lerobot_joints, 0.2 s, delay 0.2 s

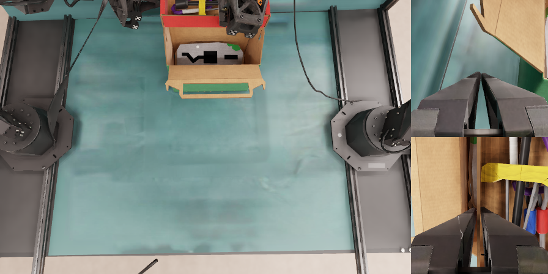R joints -23 12 -23 7 86 -25, 164 -31 291, 0 28 -96, 100 3 1, 2. L joints 57 3 33 -91 38 115, 309 115 164, 19 -87 -46, -98 -22 1, 0. Camera -137 12 681, 19 -2 -98, 0 -100 2
{"right_j1.pos": -23.4, "right_j2.pos": 11.8, "right_j3.pos": -23.5, "right_j4.pos": 7.3, "right_j5.pos": 86.4, "right_j6.pos": -24.5, "right_grip.pos": 3, "left_j1.pos": 56.5, "left_j2.pos": 2.8, "left_j3.pos": 32.9, "left_j4.pos": -91.0, "left_j5.pos": 38.2, "left_j6.pos": 115.0, "left_grip.pos": 0}

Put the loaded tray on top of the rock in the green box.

{"right_j1.pos": -24.9, "right_j2.pos": 13.0, "right_j3.pos": -20.5, "right_j4.pos": 8.2, "right_j5.pos": 83.7, "right_j6.pos": -26.4, "right_grip.pos": 0, "left_j1.pos": 56.5, "left_j2.pos": 2.8, "left_j3.pos": 32.9, "left_j4.pos": -91.0, "left_j5.pos": 38.2, "left_j6.pos": 115.0, "left_grip.pos": 0}
